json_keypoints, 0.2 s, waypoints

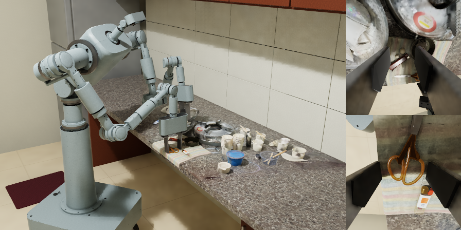R 401 -27 22, 0 -1 -100, 59 81 -1, 70. L 405 164 127, 18 -14 -97, 79 -57 23, 37. Camera 1001 -1677 845, -32 88 -34, 94 34 0
{"right": {"points": [400.9, -24.9, 142.4, 374.5, -63.0, 22.9, 427.3, 9.7, 21.9]}, "left": {"points": [382.4, 180.3, 243.7, 427.2, 147.4, 133.6, 382.0, 180.1, 120.4]}}

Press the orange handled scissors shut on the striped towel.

{"right": {"points": [405.1, -25.4, 165.4, 379.1, -63.1, 45.7, 432.2, 9.8, 45.2]}, "left": {"points": [383.7, 183.3, 242.6, 427.7, 150.4, 132.3, 383.7, 182.5, 119.4]}}
